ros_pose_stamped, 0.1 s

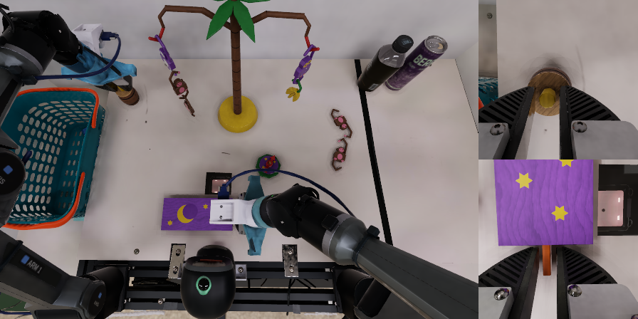R 159 -23 17, -1 34 -94, 100 0 -1, 16. L 496 307 68, 25 1 -97, 4 -100 0, 21. Camera 140 -27 583, 28 1 -96, 1 -100 -1
right_pose: {position: {x: 0.1590, y: -0.0230, z: 0.0175}, orientation: {x: -0.697, y: -0.696, z: -0.118, w: 0.125}}
right_gripper: {position: 0.0160}
left_pose: {position: {x: 0.4956, y: 0.3069, z: 0.0681}, orientation: {x: -0.992, y: -0.021, z: -0.127, w: 0.004}}
left_gripper: {position: 0.0213}

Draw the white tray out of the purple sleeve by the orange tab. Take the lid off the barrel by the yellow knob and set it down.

right_pose: {position: {x: 0.1588, y: -0.0229, z: 0.0174}, orientation: {x: -0.698, y: -0.695, z: -0.117, w: 0.125}}
right_gripper: {position: 0.0102}
left_pose: {position: {x: 0.4960, y: 0.3068, z: 0.0689}, orientation: {x: -0.992, y: -0.021, z: -0.128, w: 0.004}}
left_gripper: {position: 0.0164}
